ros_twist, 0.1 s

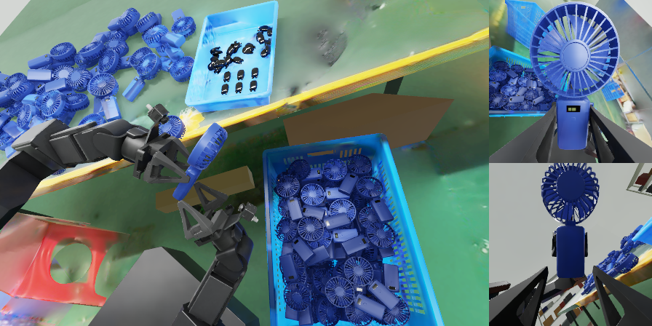R 450 -103 99, 25 69 68, 68 38 -63, 71. L 487 -94 144, 17 -90 -40, -67 -40 63, 47. Camera 454 -407 561, 21 46 -86, 56 -78 -28

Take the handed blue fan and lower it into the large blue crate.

right_twist: {linear: {x: 0.008, y: 0.041, z: 0.028}, angular: {x: -0.01, y: -0.09, z: 0.02}}
right_gripper: {position: 0.072}
left_twist: {linear: {x: 0.000, y: 0.000, z: 0.000}, angular: {x: 0.00, y: 0.00, z: 0.00}}
left_gripper: {position: 0.004}
